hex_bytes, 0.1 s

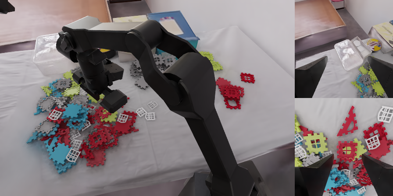R -139 445 344, 0 100 0, 73 1 -68, 57. L -431 223 518, 9 65 75, 99 1 -13, 86. Camera 501, 1 77 63, 100 -1 0

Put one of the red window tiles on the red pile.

7F17FC8587FB8187FE50E800800800800800800000
